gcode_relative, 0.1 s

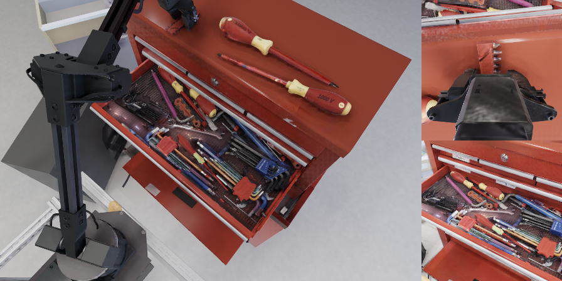R 440 154 313, 21 -2 -98, 14 99 1, 38. Camera 88 -185 698, 36 27 -89, 60 -80 0

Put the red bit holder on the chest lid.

G91 G1 X-2.7 Y-1.0 Z10.2 A0.4 B-0.9 C-0.1 S38.1
